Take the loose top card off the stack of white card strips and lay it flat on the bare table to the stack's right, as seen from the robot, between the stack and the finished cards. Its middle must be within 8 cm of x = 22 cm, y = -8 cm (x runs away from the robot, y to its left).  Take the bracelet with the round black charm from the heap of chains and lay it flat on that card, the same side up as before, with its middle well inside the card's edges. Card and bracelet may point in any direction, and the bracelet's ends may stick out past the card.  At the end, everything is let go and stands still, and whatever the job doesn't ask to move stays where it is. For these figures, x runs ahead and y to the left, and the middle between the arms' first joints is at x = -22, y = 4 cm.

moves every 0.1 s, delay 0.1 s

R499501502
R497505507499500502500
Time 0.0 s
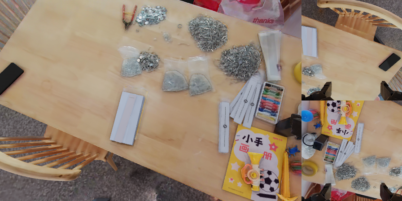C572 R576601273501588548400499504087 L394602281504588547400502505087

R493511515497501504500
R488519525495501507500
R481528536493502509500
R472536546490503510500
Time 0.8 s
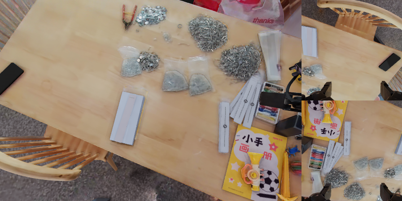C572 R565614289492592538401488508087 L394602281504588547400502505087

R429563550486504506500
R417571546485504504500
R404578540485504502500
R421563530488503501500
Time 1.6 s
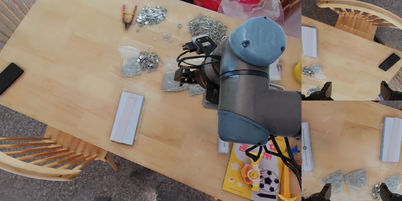C572 R521651309488598514403485520087 L394602281504588547400502505087

R396582495490504495500
R417566493492503495500
R411572485492503494500
R411573478493503494500
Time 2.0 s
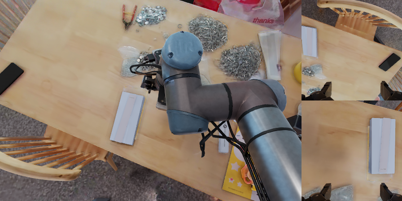C572 R502667309491599507403490523087 L394602281504588547400502505087

R410575472494503493500
R415572469495503493500
R428562470496503494500
R447547476497502495500
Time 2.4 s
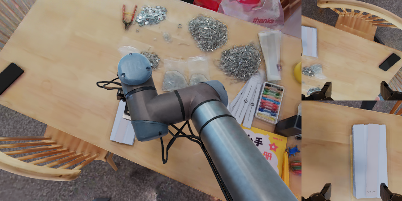C572 R481684303496600502404496526087 L394602281504588547400502505087

R466531483498501497500
R480518490
R490509495
R495504498
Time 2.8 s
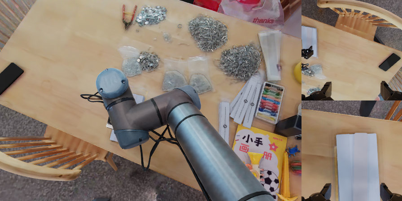C572 R471693298500600500404500527087 L394602281504588547400502505087

R497502500
hold
hold
hold
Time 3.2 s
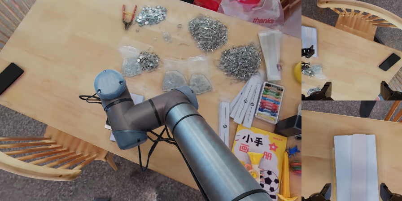C572 R470694298500600500404500527087 L394602281504588547400502505087

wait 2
R497503499500500500460
R493506498500500500460
R493509498500500500460
R493511498
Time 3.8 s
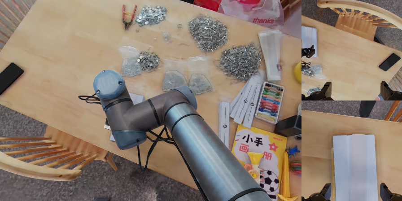C572 R469694298500600500404500527082 L394602281504588547400502505087

R495512498500501500465
R497512499500501500480
R498511498500500500494
R500509498500500500495
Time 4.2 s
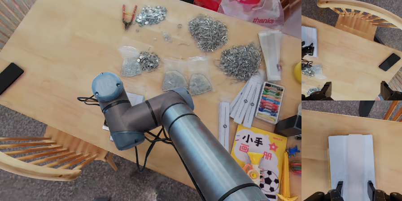C572 R468697297500600500404500528046 L394602281504588547400502505087

R500507498
R500506499
R500505499
R501504499
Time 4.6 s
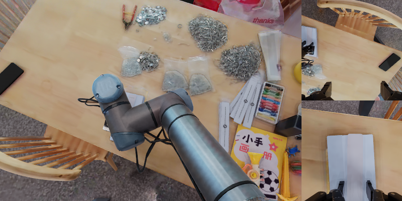C572 R467699297500600500404500528042 L394602281504588547400502505087

R501503499
R501502498
R501502499500500500460
R501501499500500500460
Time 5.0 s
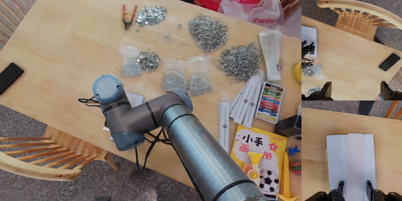C572 R467699297500600500404500528042 L394602281504588547400502505087

R501501499500500500460
hold
R501501499499500500466
R501501499499500500471
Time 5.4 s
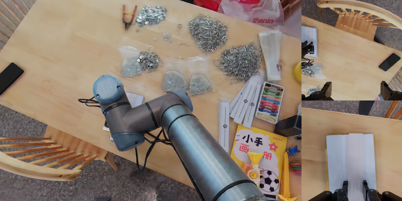C572 R467699297500600500404499528028 L394602281504588547400502505087

R501497499499500500471
R501494499499500500471
R500488499
R500483499
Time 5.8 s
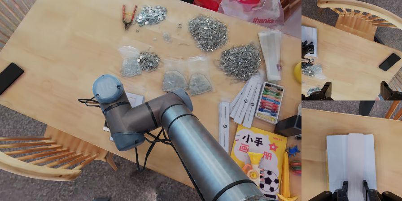C572 R467699297500600500404500527028 L394602281504588547400502505087

R500479500
R500477500
R500482501
R500486501
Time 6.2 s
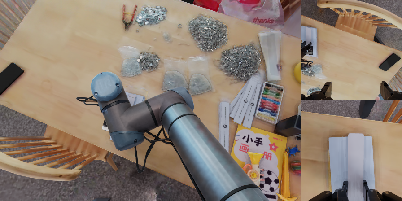C572 R467695297500600499404500527028 L394602281504588547400502505087

R500491501
R500494501
R500496500
R500497500
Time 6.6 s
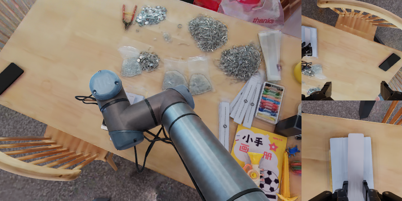C572 R467693297500600499404500527028 L394602281504588547400502505087

R500498500
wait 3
R516501502
R553505502
R599511498500499499490
R635517489
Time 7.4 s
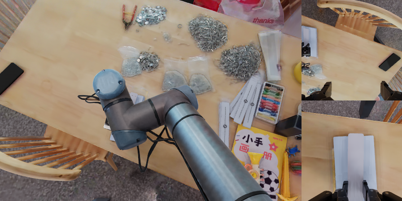C572 R472693297500600500404500528028 L394602281504588547400502505087

R615515488
R616517479500498500490
R592514477
R566511481
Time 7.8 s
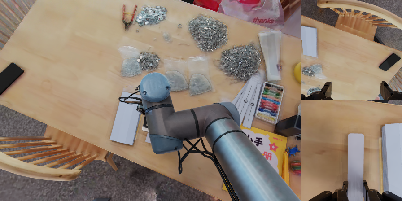C572 R501696295500600500404500527028 L394602281504588547400502505087

R542507486
R522504492
R511503496
R505502498
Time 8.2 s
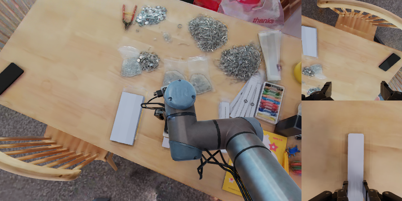C572 R513698292500600500403500526028 L394602281504588547400502505087

R502501499
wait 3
R500505499
R500509499
R500511499
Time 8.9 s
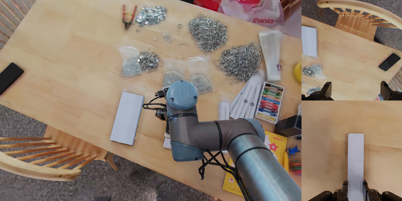C572 R514699292500600500403500526028 L394602281504588547400502505087

R500513499
R500512499
R500510500
R500509500
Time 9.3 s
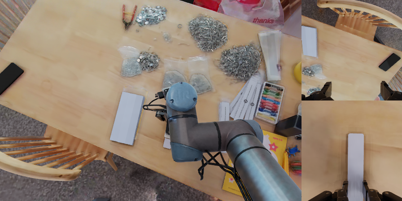C572 R514701292500600500403500526028 L394602281504588547400502505087

R500507500500500500514
R500505499500500500512
R500504499500500500512
R500503499500500500512
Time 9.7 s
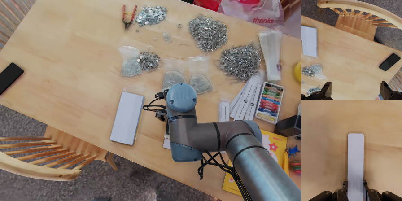C572 R514702292500600500403500526028 L394602281504588547400502505087

R500499499500500500512
R500495499
R500490500
R500485500
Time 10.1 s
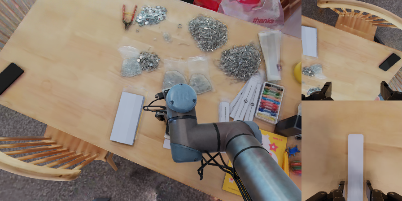C572 R514702291500600500403500526040 L394602281504588547400502505087

R500481501
R500479501
R500483501
R500488500
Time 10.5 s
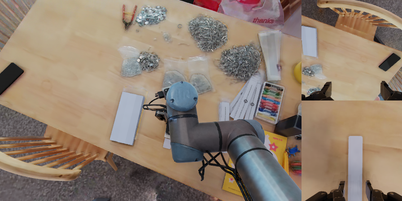C572 R514698291500600500403500526040 L394602281504588547400502505087

R500493500
R500497500
hold
hold
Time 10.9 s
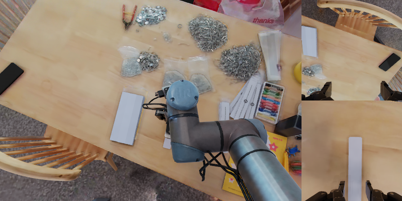C572 R514696291500600500403500526040 L394602281504588547400502505087

hold
R506498510500501499500
R522495535501502497500
R548492569503504494500
R581490604504507491500
R573492590504506492500
R599492607505508490500
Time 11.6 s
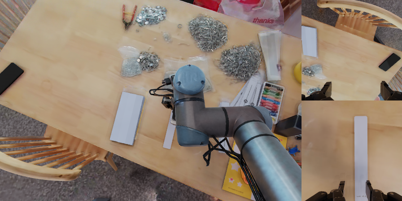C572 R524694305503600502404503529040 L394602281504588547400502505087

R577495579503506492500
R604495592504507490500
R581497569502505492500
R607497579502507490500
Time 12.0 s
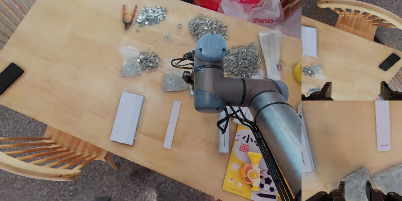C572 R547692331512599506407509535040 L394602281504588547400502505087

R583499558501505493500
R601500562502507491500
R604501557501507491500
R593501548501506492500
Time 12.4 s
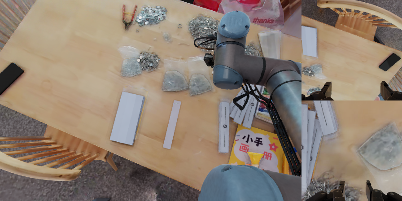C572 R567691345518598507409514539040 L394602281504588547400502505087

R569502533500504494500
R544502520500503496500
R524502510
R512502504
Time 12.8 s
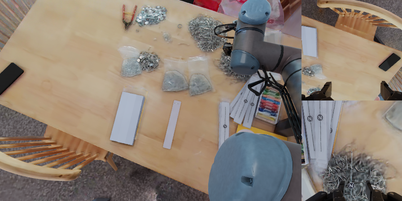C572 R585691354524597507412519543040 L394602281504588547400502505087

R505503502
R502503500
R501503500
R501502500
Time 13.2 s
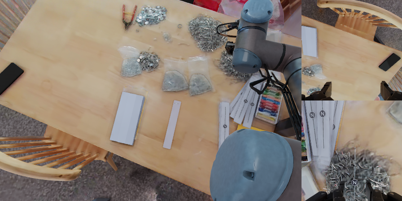C572 R587691355525597507412520544040 L394602281504588547400502505087

R501502500
R501502500
R501502500
R501502500
R500502500
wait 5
R501505501500501501483
R503510502499502501483
R503510502499502501483
